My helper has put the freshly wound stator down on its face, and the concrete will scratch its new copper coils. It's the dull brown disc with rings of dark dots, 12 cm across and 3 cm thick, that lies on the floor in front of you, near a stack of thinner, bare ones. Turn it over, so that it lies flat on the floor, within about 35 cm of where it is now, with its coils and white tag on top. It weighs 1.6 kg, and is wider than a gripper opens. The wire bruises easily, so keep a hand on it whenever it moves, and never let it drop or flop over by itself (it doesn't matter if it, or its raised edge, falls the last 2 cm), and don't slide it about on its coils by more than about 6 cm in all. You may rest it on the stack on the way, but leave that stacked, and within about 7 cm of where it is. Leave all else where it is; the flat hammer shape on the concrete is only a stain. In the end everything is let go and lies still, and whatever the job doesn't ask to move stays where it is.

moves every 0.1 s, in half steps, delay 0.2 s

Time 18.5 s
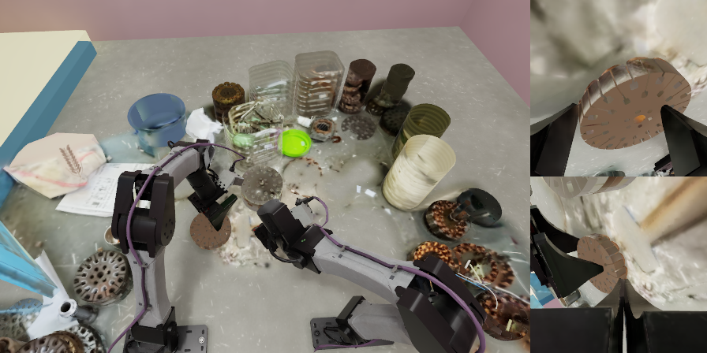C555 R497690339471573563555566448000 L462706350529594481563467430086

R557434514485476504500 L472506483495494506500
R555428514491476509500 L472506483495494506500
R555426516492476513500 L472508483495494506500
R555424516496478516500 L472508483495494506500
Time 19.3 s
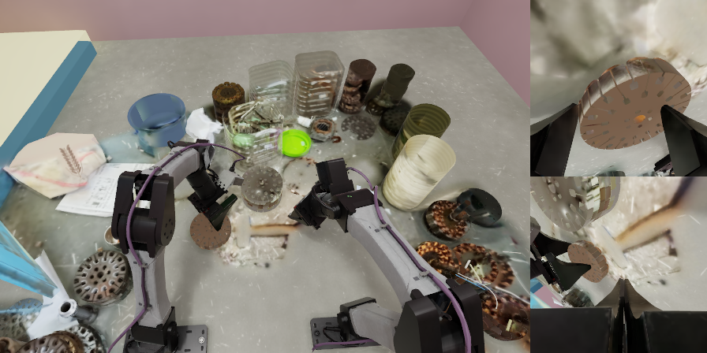C555 R521679344466582546562556445000 L462706350529594481563467430086

R554432520508482521500 L472508483495494506500
R552432520510484521500 L472508483495494506500
R532442518510486519500 L472506483495494506500
R524448515510486517500 L472506483495494506500
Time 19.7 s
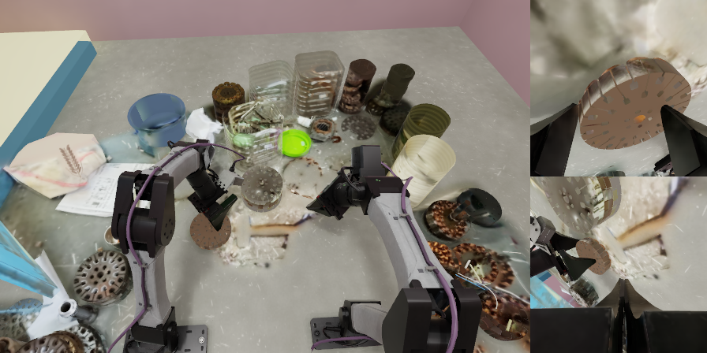C555 R532672347460580545560560447000 L462706350529594481563467430086

R521450514510488517500 L472506483495494506500
R526450519510492515500 L472506483495494506500
R524450519512494515500 L472508483495494506500
R518454516511494513500 L472508483495494506500
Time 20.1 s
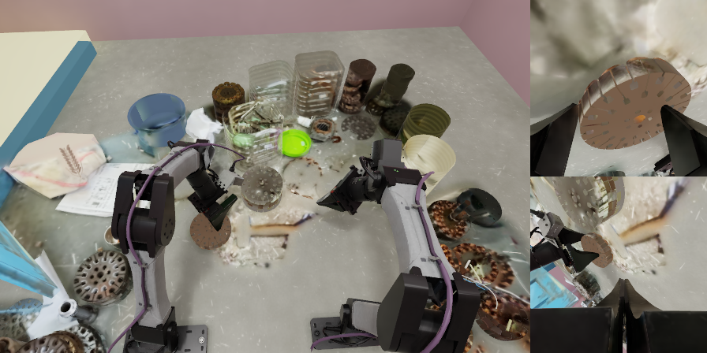C555 R538668348454577544559564450000 L462706350529594481563467430086

R516458516511496513500 L472508483495494506500
R514460518511496513500 L472508483495494506500
R516460518511498513500 L472506483495494506500
R516460520511498511500 L472506483495494506500
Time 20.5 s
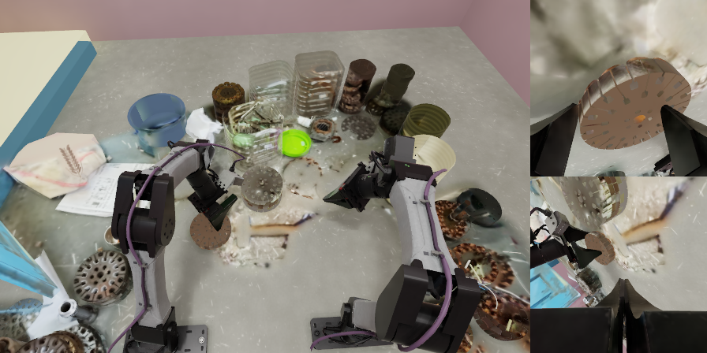C555 R541666349451575545558566452000 L462706350529594481563467430086

R514460520511498511500 L472508483495494506500
R510462517509498511500 L472508483495494506500
R506466517509498511500 L472508483495494506500
R502468516509500509500 L472506483495494506500
